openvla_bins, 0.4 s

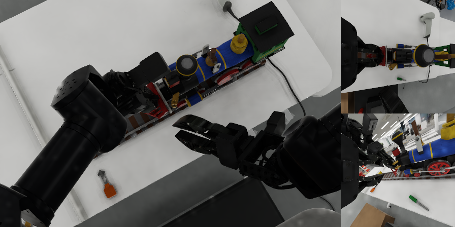R 23 36 968, -76 -23 61, 22 80 57, 29. L -50 -34 1044, 32 2 95, 48 86 -18, 12. Camera 1101, 0 -21 -98

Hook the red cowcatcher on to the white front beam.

128 128 128 128 128 128 82 126 130 133 145 157 121 0
